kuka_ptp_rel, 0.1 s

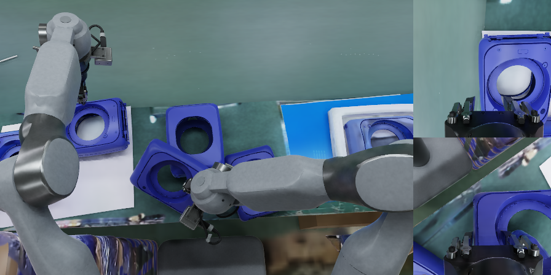R joints -113 -76 82 120 40 -24 -36, 337 40 63, 16 16 -98, 54 82 22, 47. L joints 122 75 -44 -47 -59 8 74, 638 367 139, -2 24 -97, -100 -9 -1, 48. Camera 182 14 1045, 32 -2 -95, -5 -100 0

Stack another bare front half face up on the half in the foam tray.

R: PTP_REL {A1 0.95, A2 0.35, A3 0.41, A4 0.11, A5 0.47, A6 0.31, A7 -0.98}
R: GRIP(3.2)
L: GRIP(48.4)
